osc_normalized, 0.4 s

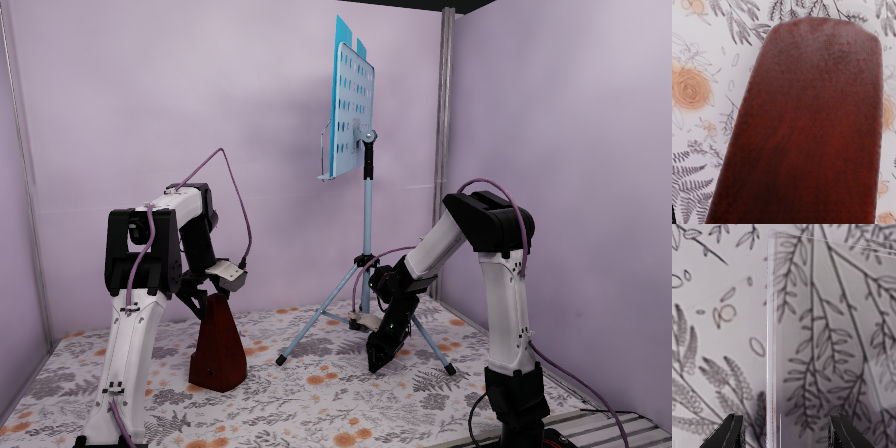R 338 -195 20, 25 25 -94, 70 -72 0, 27. L 428 156 176, 7 -17 -98, -77 62 -16, 77. Camera -486 170 531, 93 -30 -20, -31 -95 0

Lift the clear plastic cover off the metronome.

[0.002, 0.001, 0.002, 0.000, 0.000, 0.000, 0.45, 0.000, 0.002, -0.003, 0.000, 0.000, 0.000, -0.64]
